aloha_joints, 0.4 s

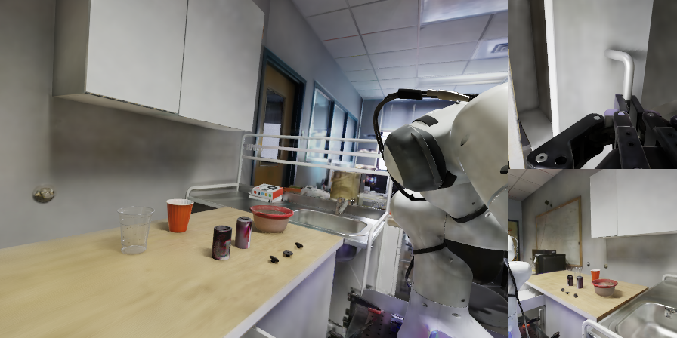R joints 76 50 35 -101 -78 89 61, 42 585 60, 84 -3 -54, -54 2 -84, 9. Camera 85 741 464, 54 -84 -6, -83 -54 9
[1.329, 0.877, 0.610, -1.755, -1.353, 1.561, 1.071, 0.10]

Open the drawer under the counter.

[1.340, 0.887, 0.615, -1.728, -1.339, 1.547, 1.058, 0.34]
